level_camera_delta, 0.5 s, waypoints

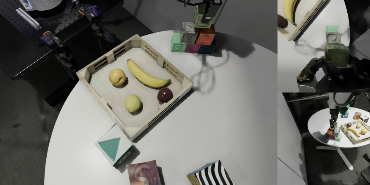R 219 407 499, 0 100 0, 9 0 100, 54. Camera 571, 0 89 46, 100 0 0

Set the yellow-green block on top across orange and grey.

R500515500500500500460
